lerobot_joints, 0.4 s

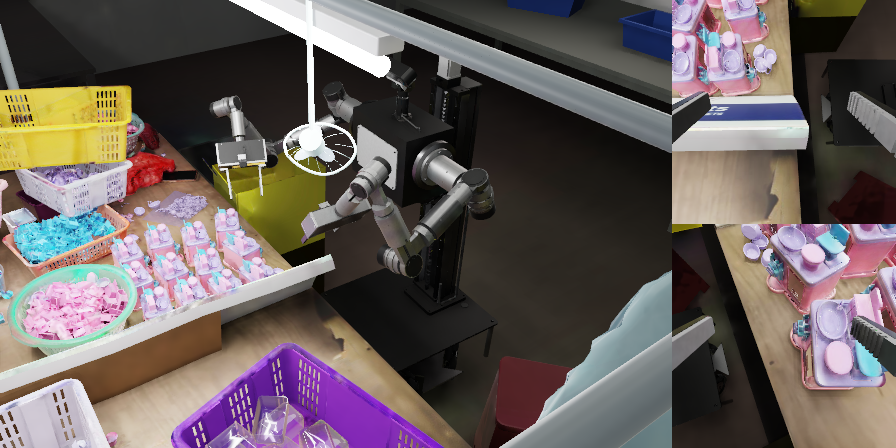R joints 155 -72 -89 -84 65 123 -36, 532 -222 166, 23 63 -74, 94 -34 0, 92. L joints -158 -79 102 -94 -80 126 25, 518 237 275, 0 -62 -79, -100 0 0, 92. Torso joints 444. Base. Camera 1222 1467 1278, -43 -70 -56, -85 52 0
{"right_j1.pos": 154.9, "right_j2.pos": -72.0, "right_j3.pos": -89.4, "right_j4.pos": -84.4, "right_j5.pos": 64.8, "right_j6.pos": 123.5, "right_j7.pos": -35.5, "right_grip.pos": 100, "left_j1.pos": -157.5, "left_j2.pos": -79.0, "left_j3.pos": 101.9, "left_j4.pos": -93.6, "left_j5.pos": -80.1, "left_j6.pos": 125.7, "left_j7.pos": 25.4, "left_grip.pos": 100, "t1.pos": 444.0, "forward.pos": 0.0, "left.pos": 0.0, "turn_left.pos": 0.0}

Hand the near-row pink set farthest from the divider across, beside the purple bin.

{"right_j1.pos": 154.9, "right_j2.pos": -72.0, "right_j3.pos": -89.4, "right_j4.pos": -84.3, "right_j5.pos": 64.8, "right_j6.pos": 123.5, "right_j7.pos": -35.5, "right_grip.pos": 100, "left_j1.pos": -157.5, "left_j2.pos": -79.0, "left_j3.pos": 101.9, "left_j4.pos": -93.6, "left_j5.pos": -80.1, "left_j6.pos": 125.7, "left_j7.pos": 25.4, "left_grip.pos": 100, "t1.pos": 444.1, "forward.pos": 18.8, "left.pos": -6.7, "turn_left.pos": 0.0}
